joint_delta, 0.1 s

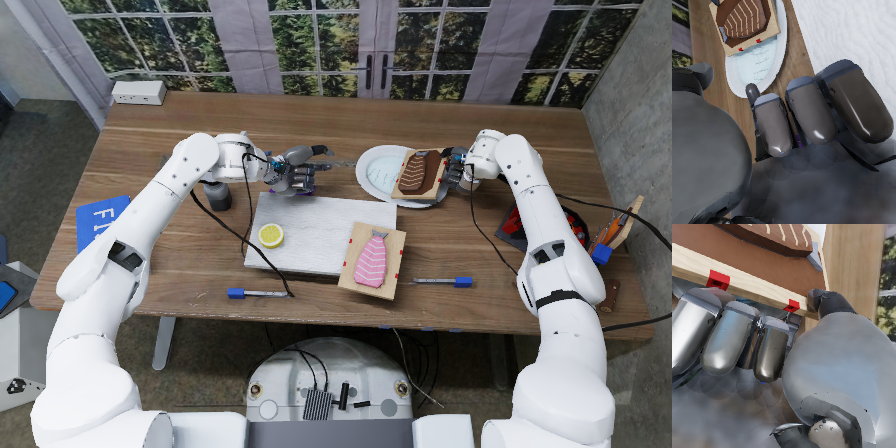R joints -8 -34 -36 -55 95 -47 -49, 728 -311 77, 68 57 -47, 28 39 88, 8, tips -49 -152 232, -50 -168 231, -25 -143 134, -4 -144 128, 9 -151 122. L joints 6 32 49 -77 -101 54 34, 646 -5 166, 11 -99 -12, -4 12 -99, 35, tips -84 136 223, -82 179 223, -40 140 131, -21 144 128, -4 149 121. Camera -2 -2 986, 50 -2 -86, -1 -100 1

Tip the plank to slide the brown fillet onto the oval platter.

R513511491502496493473492t500500500i500500500 L500500500500500500500503t500500500i500500500r500500500l500500500
